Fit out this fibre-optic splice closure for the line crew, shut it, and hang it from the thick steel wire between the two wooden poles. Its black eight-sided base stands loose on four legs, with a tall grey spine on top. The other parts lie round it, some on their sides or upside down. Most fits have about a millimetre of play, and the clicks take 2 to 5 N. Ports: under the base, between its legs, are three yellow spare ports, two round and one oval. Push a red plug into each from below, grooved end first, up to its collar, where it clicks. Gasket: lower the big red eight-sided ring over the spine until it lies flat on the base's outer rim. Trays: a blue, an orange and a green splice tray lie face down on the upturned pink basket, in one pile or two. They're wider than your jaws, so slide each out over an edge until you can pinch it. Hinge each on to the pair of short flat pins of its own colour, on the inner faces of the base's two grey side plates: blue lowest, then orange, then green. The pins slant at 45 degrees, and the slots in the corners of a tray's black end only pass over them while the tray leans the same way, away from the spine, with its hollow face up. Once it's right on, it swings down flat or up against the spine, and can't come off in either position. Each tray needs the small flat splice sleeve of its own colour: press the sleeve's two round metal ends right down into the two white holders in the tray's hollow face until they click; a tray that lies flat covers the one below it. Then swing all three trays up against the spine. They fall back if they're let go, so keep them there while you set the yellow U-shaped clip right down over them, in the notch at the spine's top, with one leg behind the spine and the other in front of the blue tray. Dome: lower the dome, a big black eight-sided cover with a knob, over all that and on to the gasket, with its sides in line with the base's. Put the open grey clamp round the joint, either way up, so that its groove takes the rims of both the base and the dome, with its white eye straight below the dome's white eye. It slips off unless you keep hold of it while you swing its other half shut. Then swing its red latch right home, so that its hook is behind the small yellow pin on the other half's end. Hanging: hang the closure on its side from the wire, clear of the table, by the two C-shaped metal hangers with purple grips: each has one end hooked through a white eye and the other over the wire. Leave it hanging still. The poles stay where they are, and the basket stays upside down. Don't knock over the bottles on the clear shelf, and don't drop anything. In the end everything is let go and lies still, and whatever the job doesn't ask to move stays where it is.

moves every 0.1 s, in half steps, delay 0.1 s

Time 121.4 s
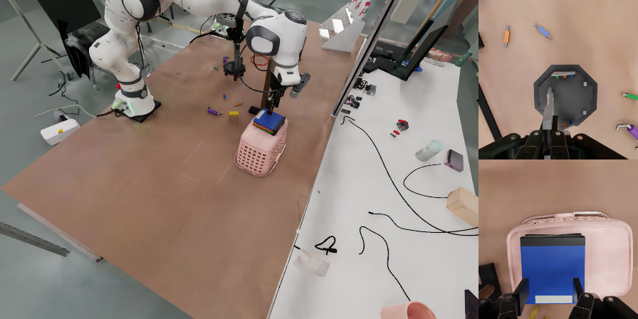C555 R544656426500600499447500415057e432571466 L504662558506600496424507565006e504560675

L499522493
L499516488496502498494
L495514491
L495514491496504498494
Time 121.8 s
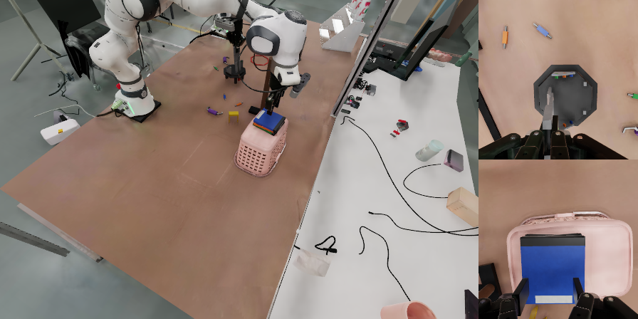C555 R544656426500600499447500415057e432571466 L504666558507600495426509566006e504561674

L495516491
L498514490
L497506492
L497500492
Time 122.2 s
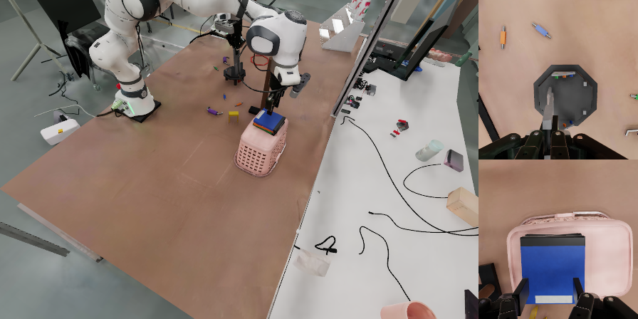C555 R544656426500600499447500415057e432571466 L504669558508600495426509567006e504562674

L495500491
L497500492
L497500492
L498500495
L497500496
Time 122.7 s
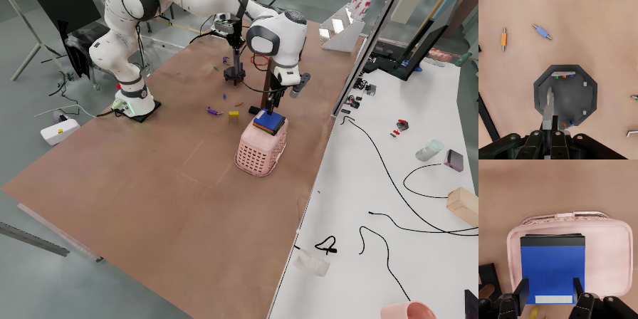C555 R544656426500600499447500415057e432571466 L504669557508600494427510567006e504562674

hold
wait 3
L501508498
L500514500501502503494
L498518499
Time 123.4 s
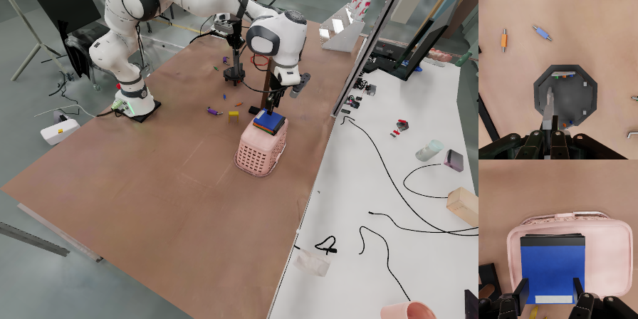C555 R544656426500600499447500415057e432571466 L504670556507600494427510568006e504562673

L498514499502500505494
L496512498
L498512499
L499510502
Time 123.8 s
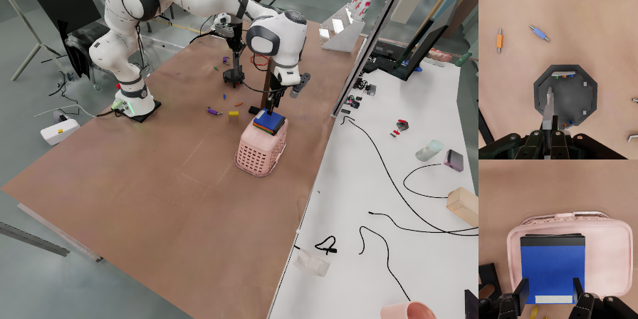C555 R544656426500600500447500415057e432571466 L504673556505600495427507568006e505563672

L497504501500502500524
L499502502500502500524
L499502502500500500522
L498502504500500500512
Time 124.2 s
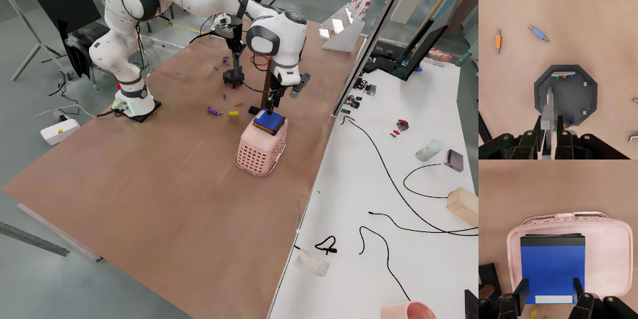C555 R544656426500600500447500415057e432571466 L504673556505600495427507568023e505564671

hold
L498502504
hold
hold
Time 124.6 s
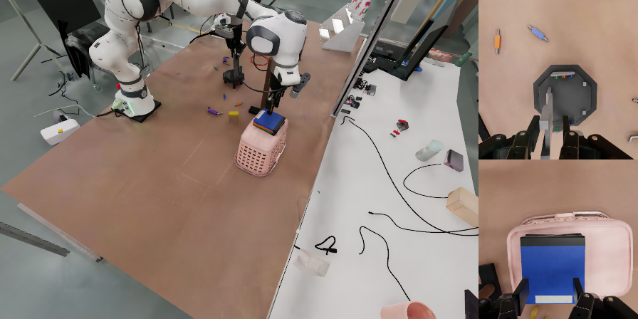C555 R544656426500600500447500415057e432571466 L503674556505600495427507568030e505563672

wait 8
L499464502
L496430503
L514422531509490500494
L531446556516482499494
L541492563518480500500
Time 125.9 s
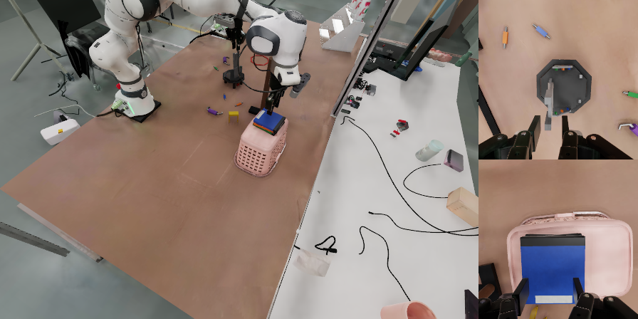C555 R544656426500600500447500415057e432571466 L505661560506600498424506565026e504560676

L536512559513480500500
L532522559514480498500
L519512535509488500500
L518516533509490500500
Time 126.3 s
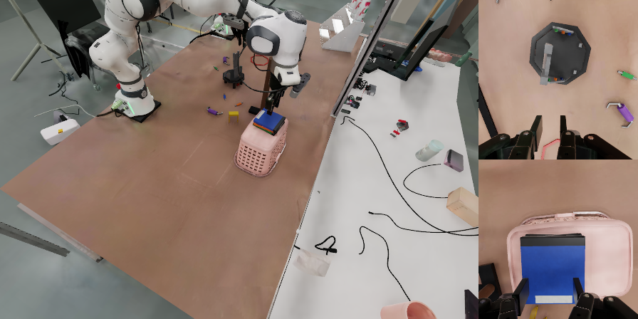C555 R544656426500600500447500415057e432571466 L513663572507599509416501554024e504558680

L520530542509486500500
L531542556512484499500
L518526533507490499500
L512524530505490498500
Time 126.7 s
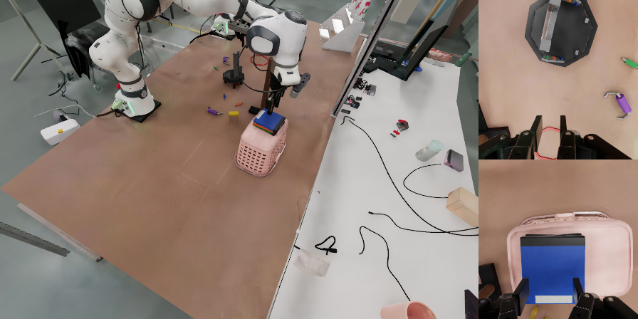C555 R544656426500600500447500415057e432571466 L518670581507598517411498545024e505558680

L513532539508486497500
L525548556512486499500
L517530530507492499500
L514528526505490498500
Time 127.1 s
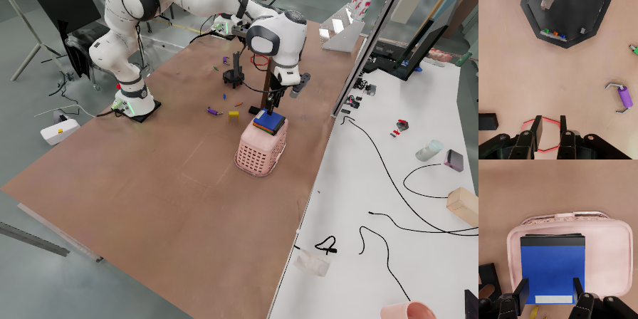C555 R544656426500600500447500415057e432571466 L522676590506597524407497537024e506557681

L515536538508486497500
L523550555510486498500
L515534529505492498500
L511526527505490498500
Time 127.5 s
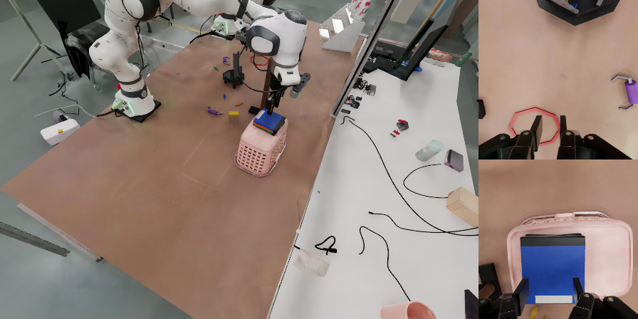C555 R544656426500600500447500415057e432571466 L525684598505595529404496529024e508558680

L512530541508486497500
L522548557512484499500
L513534533507492499500
L511526529506492496500
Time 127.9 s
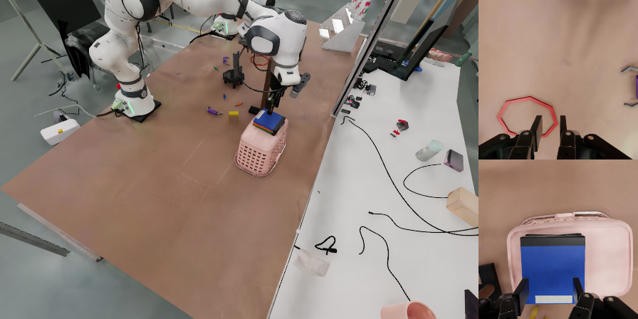C555 R544656426500600500447500415057e432571466 L528690607504594535402497520024e509559680

L511528543509486495500
L517538559510484498500
L514530535504490500500
L507518523505492498500
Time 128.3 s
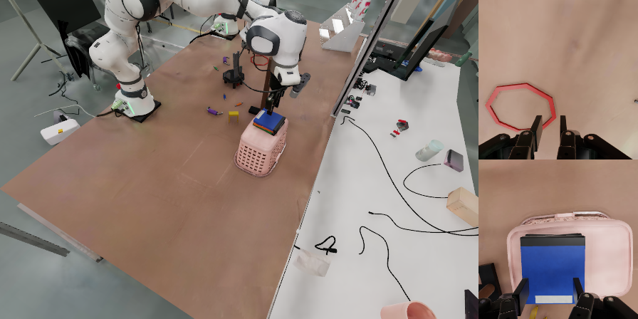C555 R544656426500600500447500415057e432571466 L531697616502591541401498510024e511560679

L503516526506492496500
L507520528505494498500
L508518521504494500500
L506510516503494499500
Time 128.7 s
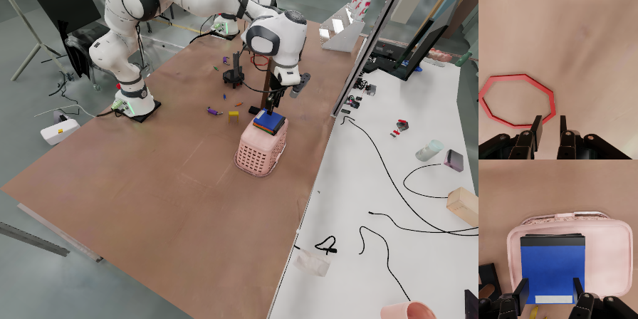C555 R544656426500600500447500415057e432571466 L532701622501590544400499505024e512560679

L503508512
L503508512503498499500
L504508511503496499500
L505508509
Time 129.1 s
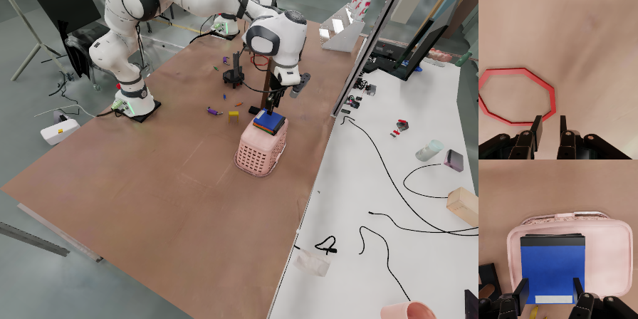C555 R544656426500600500447500415057e432571466 L533702625501589546400500502024e512560679

L504508511503496499500
L503506508
hold
hold
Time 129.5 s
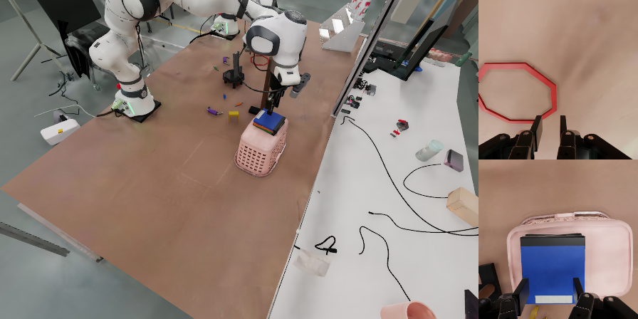C555 R544656426500600500447500415057e432571466 L533704627500588547400500500024e513561679

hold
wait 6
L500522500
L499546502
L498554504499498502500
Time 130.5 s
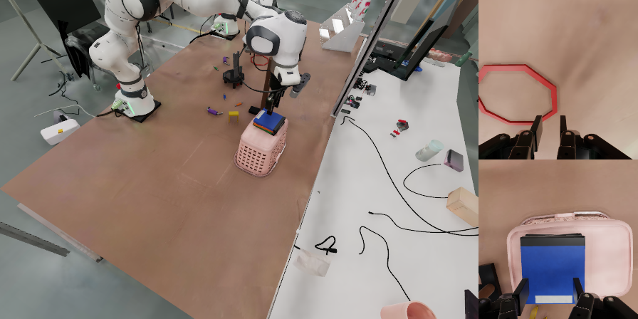C555 R544656426500600500447500415057e432571466 L533706627500588547400500500024e513561678

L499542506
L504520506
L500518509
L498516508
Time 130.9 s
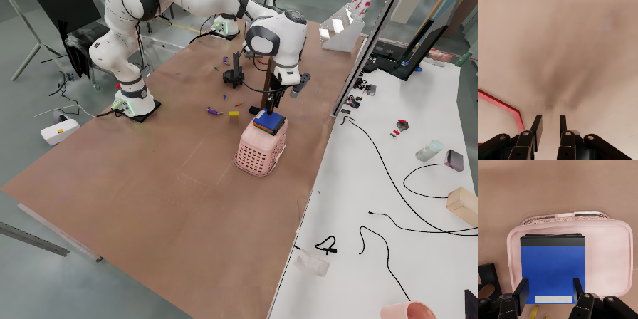C555 R544656426500600500447500415057e432571466 L533714628499588547400499499024e516565674

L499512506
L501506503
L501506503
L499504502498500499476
